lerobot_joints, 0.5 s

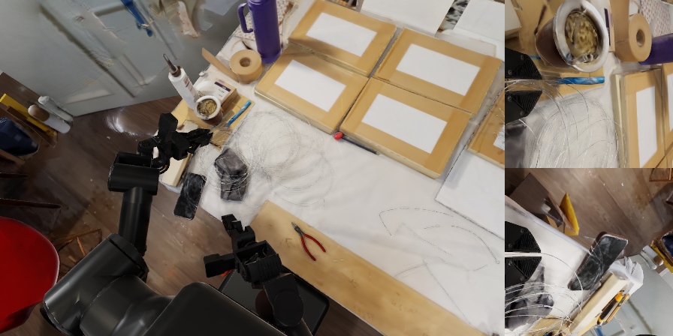R joints 0 -14 63 -116 64 13 49, 197 229 52, 20 77 -61, 67 35 66, 4. L joints 16 16 36 -122 -5 50 -50, 403 456 66, 75 -14 -64, -19 -98 0, 13. Camera 216 -26 915, 18 30 -94, 55 -82 -16
{"right_j1.pos": 0.4, "right_j2.pos": -13.9, "right_j3.pos": 62.6, "right_j4.pos": -116.2, "right_j5.pos": 63.9, "right_j6.pos": 13.5, "right_j7.pos": 48.9, "right_grip.pos": 4, "left_j1.pos": 15.8, "left_j2.pos": 16.2, "left_j3.pos": 35.6, "left_j4.pos": -121.5, "left_j5.pos": -4.5, "left_j6.pos": 50.3, "left_j7.pos": -50.0, "left_grip.pos": 13}

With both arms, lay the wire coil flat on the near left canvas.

{"right_j1.pos": 0.8, "right_j2.pos": -14.6, "right_j3.pos": 62.6, "right_j4.pos": -118.2, "right_j5.pos": 64.3, "right_j6.pos": 14.1, "right_j7.pos": 49.9, "right_grip.pos": 0, "left_j1.pos": 16.0, "left_j2.pos": 16.1, "left_j3.pos": 35.6, "left_j4.pos": -123.5, "left_j5.pos": -4.7, "left_j6.pos": 51.9, "left_j7.pos": -50.1, "left_grip.pos": 0}
